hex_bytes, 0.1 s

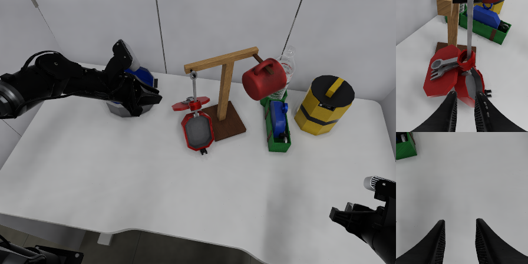R 322 512 134, 20 79 59, 95 0 -32, 25. L -103 461 391, 73 62 30, 44 -9 -89, 15. Camera 716, 0 85 53, 100 0 0

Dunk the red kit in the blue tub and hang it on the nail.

800800800800800800BCA7127E47348EA7B972CD89
